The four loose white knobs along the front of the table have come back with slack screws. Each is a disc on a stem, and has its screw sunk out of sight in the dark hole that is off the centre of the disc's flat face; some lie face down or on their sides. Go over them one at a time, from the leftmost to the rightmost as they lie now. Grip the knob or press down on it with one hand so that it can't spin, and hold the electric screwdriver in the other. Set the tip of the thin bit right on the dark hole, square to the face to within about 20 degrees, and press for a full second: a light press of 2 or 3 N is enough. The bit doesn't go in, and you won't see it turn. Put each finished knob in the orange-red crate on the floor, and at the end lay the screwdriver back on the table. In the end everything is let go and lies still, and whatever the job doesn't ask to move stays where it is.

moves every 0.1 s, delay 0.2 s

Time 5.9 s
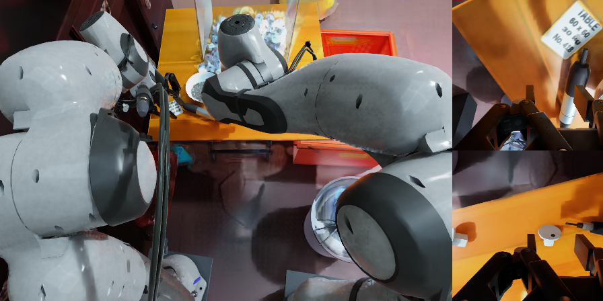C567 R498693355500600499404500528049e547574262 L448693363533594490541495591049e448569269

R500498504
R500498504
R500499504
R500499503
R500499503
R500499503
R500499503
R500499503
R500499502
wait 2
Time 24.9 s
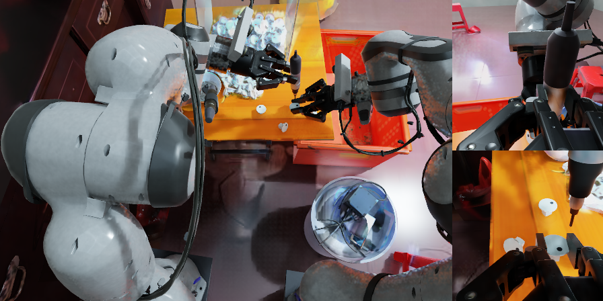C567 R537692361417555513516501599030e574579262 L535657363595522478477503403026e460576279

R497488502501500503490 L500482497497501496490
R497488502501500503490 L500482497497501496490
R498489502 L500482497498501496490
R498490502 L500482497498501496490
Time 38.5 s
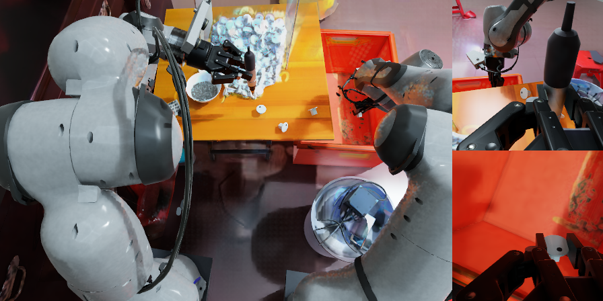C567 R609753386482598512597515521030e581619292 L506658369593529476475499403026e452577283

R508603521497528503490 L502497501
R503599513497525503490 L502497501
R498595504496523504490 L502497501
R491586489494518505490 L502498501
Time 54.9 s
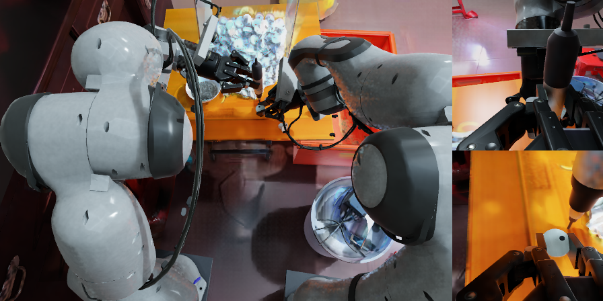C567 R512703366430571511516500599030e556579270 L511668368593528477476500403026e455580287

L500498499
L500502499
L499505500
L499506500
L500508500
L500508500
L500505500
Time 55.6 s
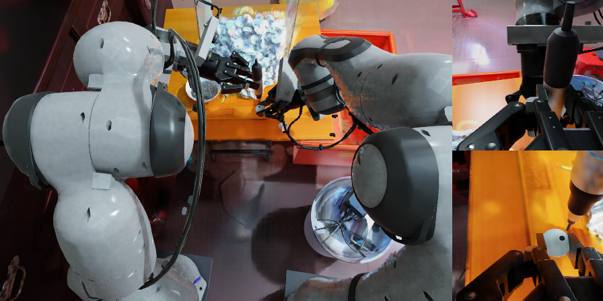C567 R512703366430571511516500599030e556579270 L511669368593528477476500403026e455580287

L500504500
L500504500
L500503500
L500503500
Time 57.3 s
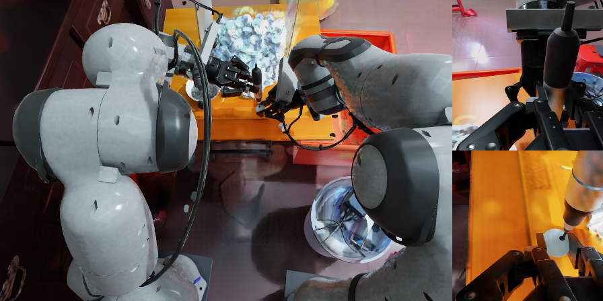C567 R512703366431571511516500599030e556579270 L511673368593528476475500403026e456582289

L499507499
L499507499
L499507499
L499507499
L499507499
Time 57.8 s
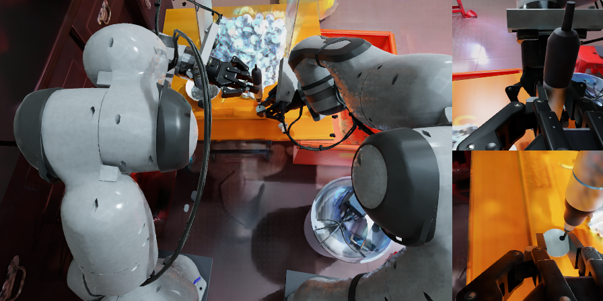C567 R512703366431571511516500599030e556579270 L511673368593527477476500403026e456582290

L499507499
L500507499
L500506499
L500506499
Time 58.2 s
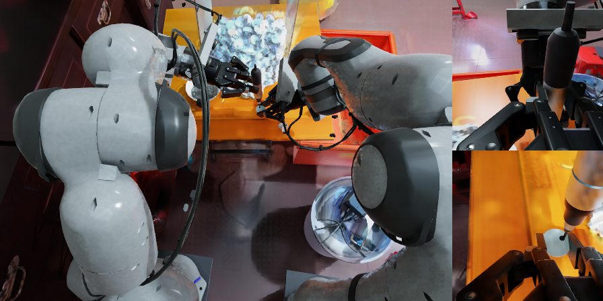C567 R512703366431571511516500599030e556579270 L511674368594526477476500403026e456582290

L500506499
L500506499
L500506499
L500506499
L500502499
L500498499
L500498499
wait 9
L500500498
L500500498
L500500497
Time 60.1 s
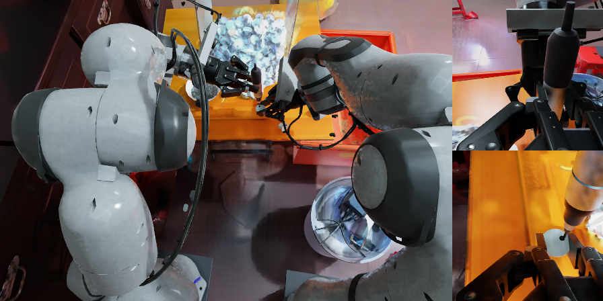C567 R512703367431571512516500599030e556579270 L511673369594527477476501403026e456582290

L500501497
L500501497
L500501497
L499495497
L499490498
L497476498
L496463498
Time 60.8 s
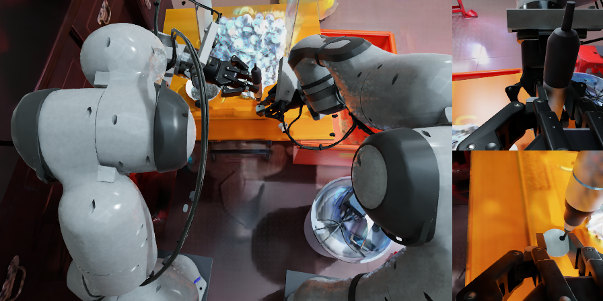C567 R512703366430571511516500599030e556579269 L511673369593528477476500403026e455581289

R504495500499502498490 L493462497
R507490498498503497490 L491463496
R521480497495507491490 L489475496
R535471495493510486490 L489486495499499497490
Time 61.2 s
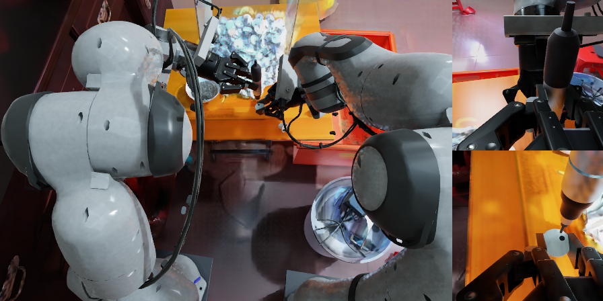C567 R512700368430571512517500598030e556578268 L510667368592530476475500403026e454580287

R558474494491514480490 L490492495499499496490
R573479491490518476490 L492493496499499496490
R586491489488520474490 L494491497500500496490
R592500489488522472490 L495489499501500496490
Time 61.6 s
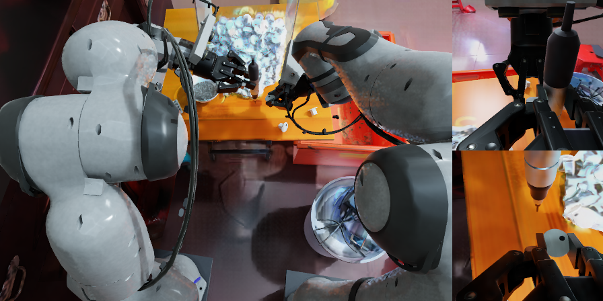C567 R525690369444582514529504595030e555574261 L508668367592530476476498403026e454578285

R594505491488522472490 L496488500501500496490
R593507493489523472490 L496488500501500496490
R592507497489522472490 L496488500501500496490
R591505501490522472490 L496488500501500496490
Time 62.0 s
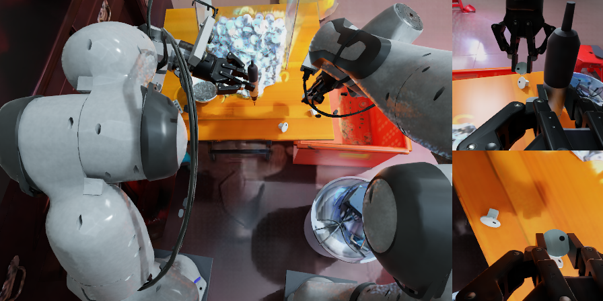C567 R555688365472595510552506585030e555571255 L508668367592530476476498403026e453578285

R584511507491521476490 L496488500501500496490
R578520511491520481490 L496488500501500496490
R564543520493519491490 L497488500501500496490
R553562528496518499490 L499490500501500497490
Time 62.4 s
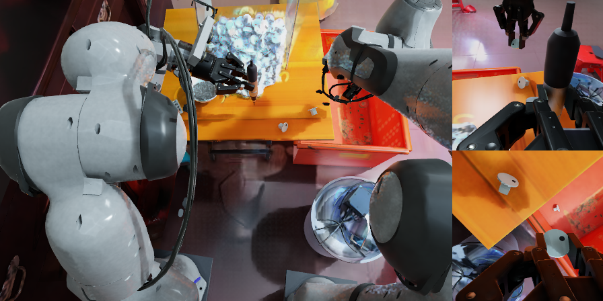C567 R583687364500600504572497570030e557572258 L507667367593529476476498403026e453578285

R543581535499517506490 L501493501
R537593541503517510490 L503496500
R535598545506517513490 L503497500
R534600546507517514490 L503498500
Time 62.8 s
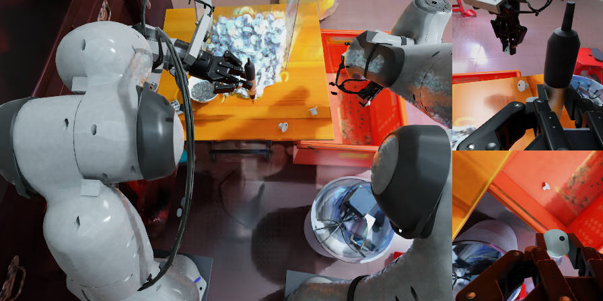C567 R597703369498600501585501553030e564581269 L506665367593528476476499403026e453578285

R528600545507517513490 L503498500
R522600544506518513490 L503498500
R512602540504520511490 L503498501
R505605538502522509490 L502498501
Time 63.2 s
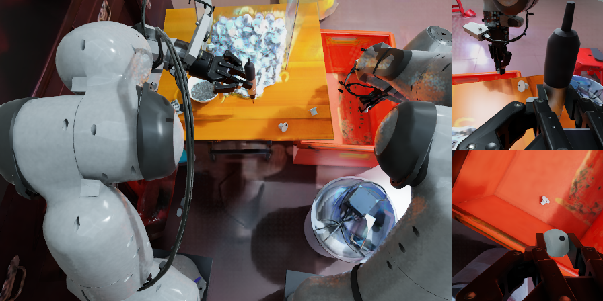C567 R607729377485599506593512534030e573598284 L507665366593528476475499403026e453578285

R499607535500525507490 L502498501
R496609533498526507490 L502499501
R496609531498526506490 L502499501
R496610529498526506490 L502499501
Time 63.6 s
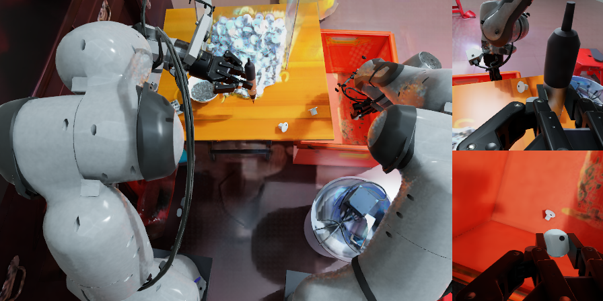C567 R607756383478597508597522509030e580621293 L507665366593528476475499403026e453578285

R492606521496524506490 L502499501
R488603513495522506490 L502499501
R481593499494518506490 L502499501
R476585488493515507490
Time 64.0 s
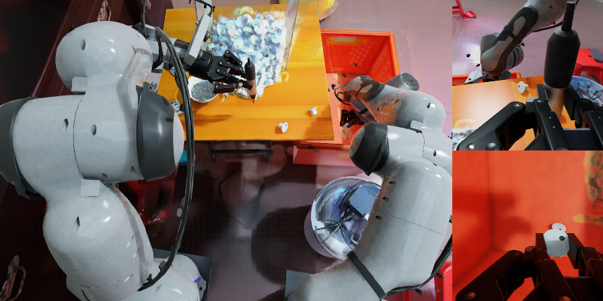C567 R604786387473596508594529479030e580649297 L507665367593527476476500403026e453578285

R474573482493511506490
R475563479493509506490e484566487
R480549483495506504490
R484540487496504503490
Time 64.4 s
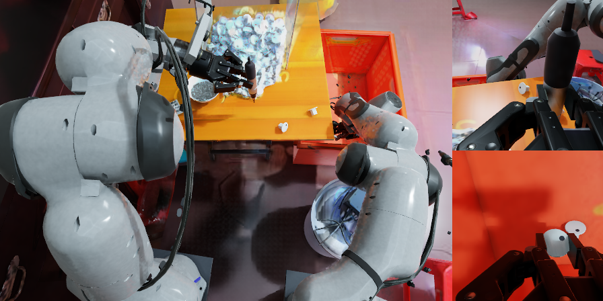C567 R598803382467594505588533465030e579666296 L507665367593527477476500403026e453578285

R487530491498501501490
R491524493499501501490
R494520494
R496517494
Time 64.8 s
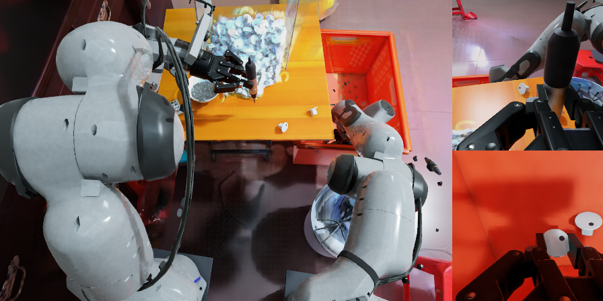C567 R594810379464593503585534460030e577674294 L507665367593527476476500403026e453578285

R496516494
R496516493
R496516493
R496516493e492516496
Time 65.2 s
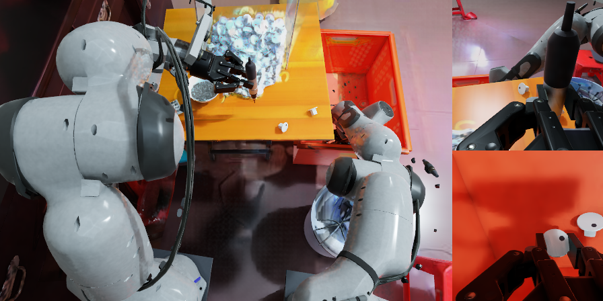C567 R594811379464593503585534460030e576676294 L507665367593527476476500403026e453578285

R497515493
R497515493
R495515493500497499490
R496515493500497499490
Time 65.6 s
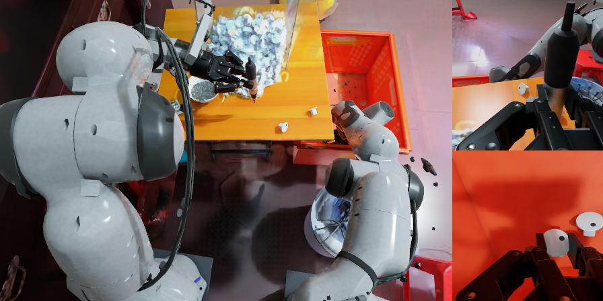C567 R594811380464593503584534458030e576676294 L507665367593527476476500403026e453578285

R497516492500497500490
R497516492
R497516492
R497516492
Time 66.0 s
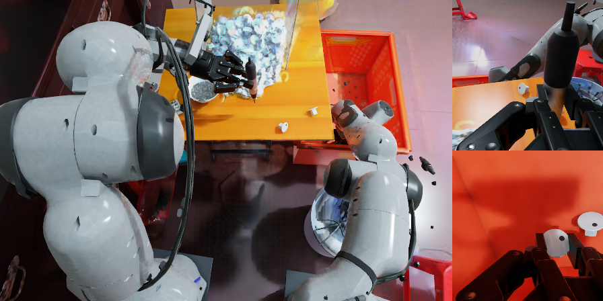C567 R594811380464593502584534459030e575676294 L507665367593527476476500403026e453578285

R498515493
R498515493
R498515493
R498515492
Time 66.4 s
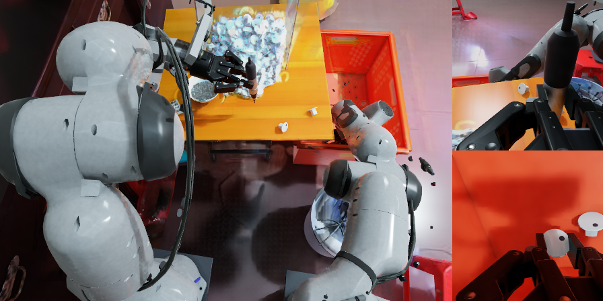C567 R594811380463593502585534459030e575677293 L507665367593527476476500403026e453578285

R498515492
R498515491
R498515491
R498515491
R498515491
R498515491
R498513493
R500509496
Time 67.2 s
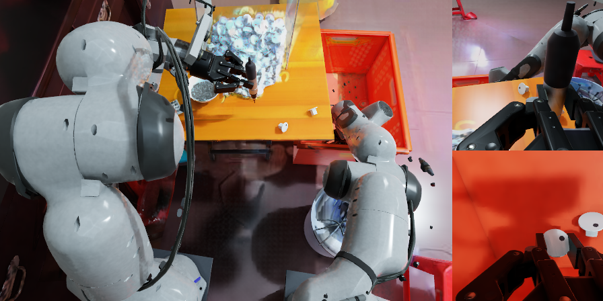C567 R593812379463593502584534459030e575678293 L507665367593527476476500403026e453578285

R501505500
R502501502
R502501501
R502502499
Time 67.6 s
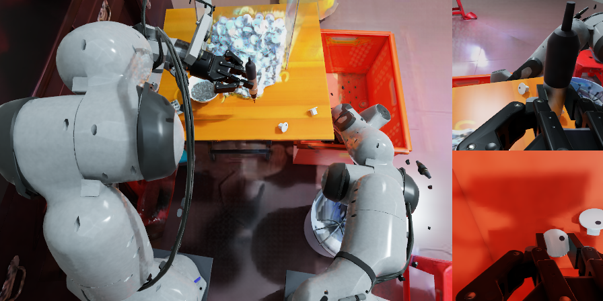C567 R593814378463593502585534459030e575680292 L507665367593527476476500403026e453578285

R501503497
R501503497
R501504496
R501503497
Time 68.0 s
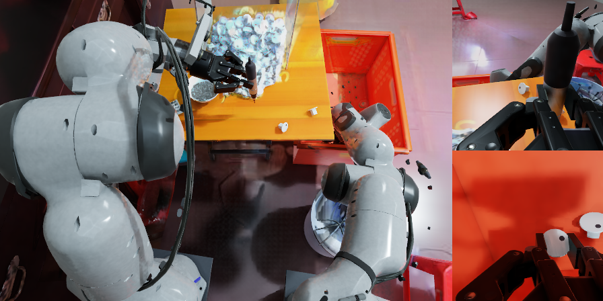C567 R593814378463593502585534460030e575680292 L507665367593527477476500403026e453578285

R501502497
R501503497
R501503497
R502502498
R501502497
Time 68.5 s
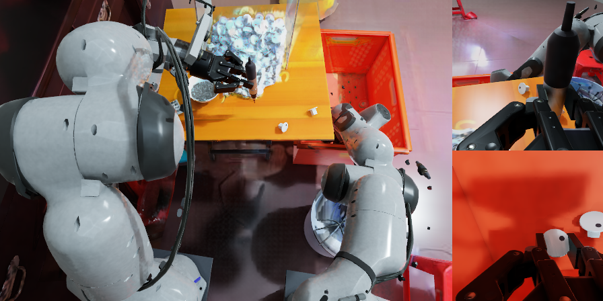C567 R593814378463593502585534460030e575680292 L507665367593527477476500403026e453578285

R501503496
R501503495
R501503496
R501502496500499499516
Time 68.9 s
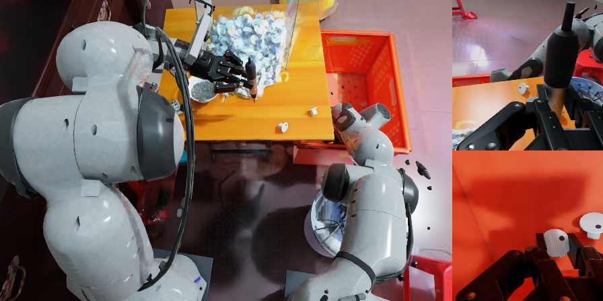C567 R593814379463593502585534460030e575680292 L507665367593527477476500403026e453578285

R501501497500499499516
R502501498500499499516
R502500498500499499509
R502500499
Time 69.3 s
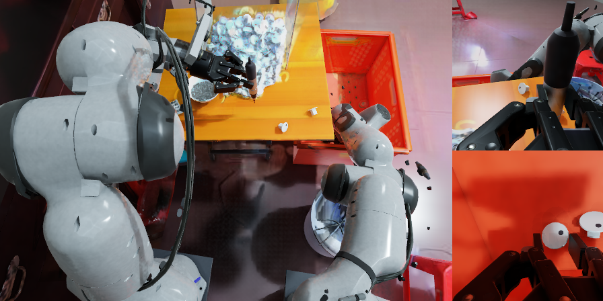C567 R593814378463593502585534460045e575680292 L507665367593527477476500403026e453578285

R502500499
R502500498
R502501498
R502501497
R502501498
R502501497
R503496500501498499500
R505492503502498499500
R510480510504496498500
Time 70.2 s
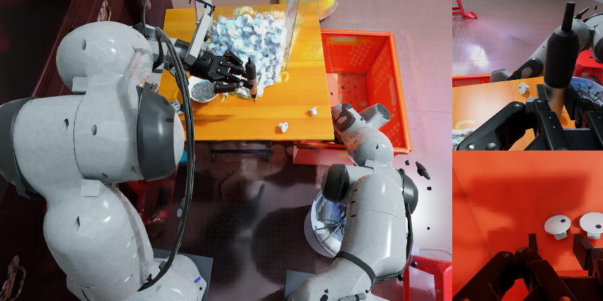C567 R593814378463593502585534460046e575680292 L507665367593527477476500403026e453578285

R514468518506494497500
R518456525508493496500
R519449527509492496500
R517444523509491496500
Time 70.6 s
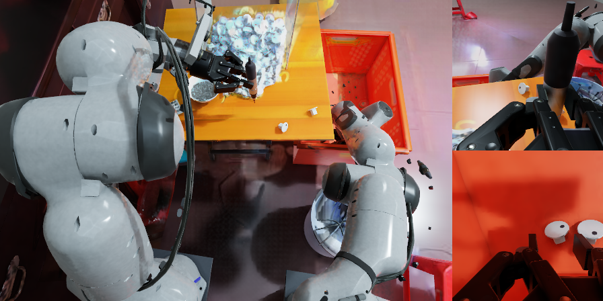C567 R596809383465593506587535466046e575677293 L507665367593527477476500403026e453578285

R515441518508490496500
R508430506508487496500
R502419497508484497500
R494405485508476497500
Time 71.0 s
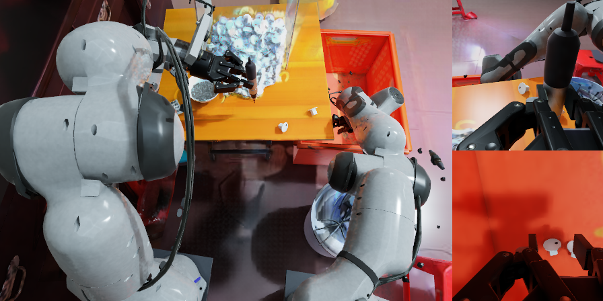C567 R603793393469594512592533478046e577664296 L507665367593527477476500403026e453578285

R487394475509469496500e494367500
R483388467512458495500
R481387461514449493500
R478388456515444492500
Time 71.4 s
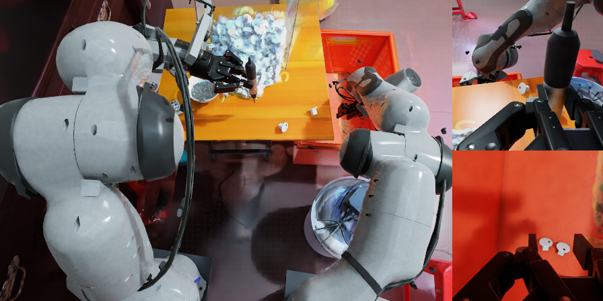C567 R605767396469594515595530509046e578640298 L507665367593527477476500403026e453578285

R476390454516441492500
R472392452516440491500
R470393450516439491500
R468394449515439491500
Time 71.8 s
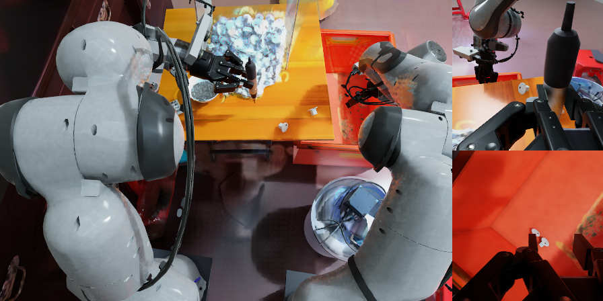C567 R603735392471594515575513564046e576612291 L507665367593527477476500403026e453578285

R467395449514438490500
R464406449514438489500
R460416450513438489500
R450442448512438487500
